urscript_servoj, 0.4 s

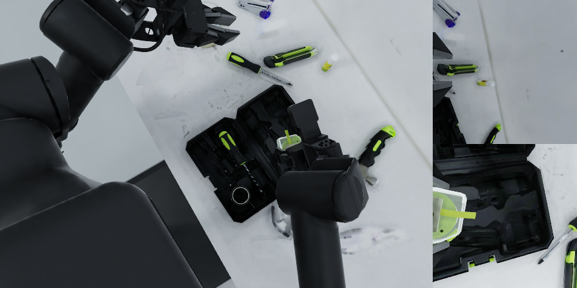R joints -39 -16 65 -101 14 72 56, 389 35 71, 5 34 -94, 99 -14 0, 61. L joints 21 11 26 -152 -4 69 -45, 364 309 244, 80 -26 -54, -30 -95 2, 27. Camera 167 25 859, 8 14 -99, 86 -51 0
servoj([-0.6771, -0.2847, 1.1270, -1.7625, 0.2417, 1.2616, 0.9809]) # right
rq_move(109) # right
servoj([0.3602, 0.1969, 0.4494, -2.6613, -0.0679, 1.2041, -0.7917]) # left
rq_move(191) # left

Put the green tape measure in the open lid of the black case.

servoj([-0.6712, -0.2410, 1.1368, -1.6614, 0.2413, 1.1818, 0.9550]) # right
rq_move(209) # right
rq_move(190) # left
